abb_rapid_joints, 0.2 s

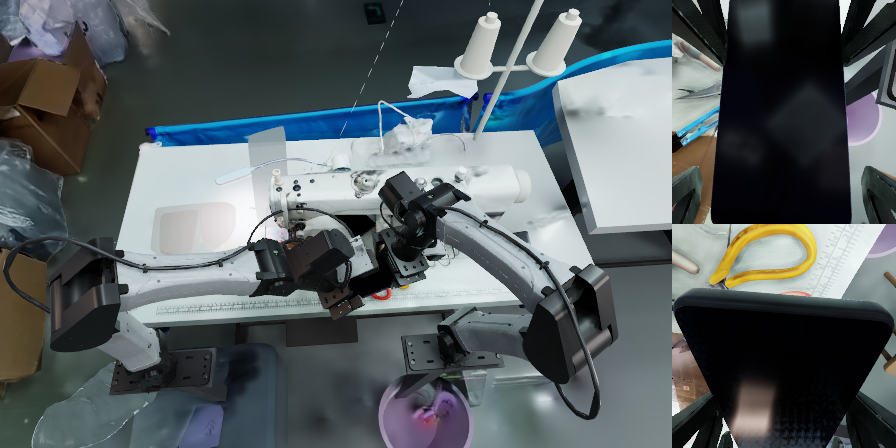R joints 29 69 52 -67 -14 101, 156 -178 118, -4 26 -97, -95 -32 -5, 75. L joints -72 95 63 -22 0 0, 133 -96 114, 18 -56 -81, -95 -31 0, 98. Camera -154 -46 851, 50 -3 -86, -7 -100 0
T_ROB_R: MoveAbsJ [28.7,69.3,51.6,-66.8,-14.0,100.6], vmax, fine, tool0;
T_ROB_R: g_MoveTo 75.2;
T_ROB_L: MoveAbsJ [-72.2,95.4,63.4,-21.9,0.1,0.2], vmax, fine, tool0;
T_ROB_L: g_MoveTo 98.2;

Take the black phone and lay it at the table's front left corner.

T_ROB_R: g_MoveTo 57.9;
T_ROB_L: MoveAbsJ [-71.9,96.1,63.7,-20.8,0.6,0.7], vmax, fine, tool0;
